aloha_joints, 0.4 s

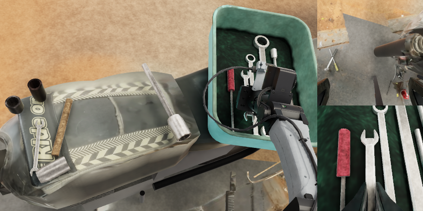R joints -22 86 66 -29 1 -1, 380 -468 46, 61 -28 -74, -38 -93 3, 12. L joints 13 78 98 -83 5 13, 280 358 168, 46 1 -89, -1 -100 -2, 98. Camera 60 -7 752, 42 -24 -88, -26 -96 13
[0.224, 1.360, 1.714, -1.453, 0.094, 0.219, 1.00, -0.391, 1.494, 1.159, -0.507, 0.023, -0.018, 0.13]

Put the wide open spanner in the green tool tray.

[0.224, 1.360, 1.714, -1.453, 0.094, 0.219, 1.00, -0.391, 1.487, 1.101, -0.442, -0.016, -0.018, 0.00]
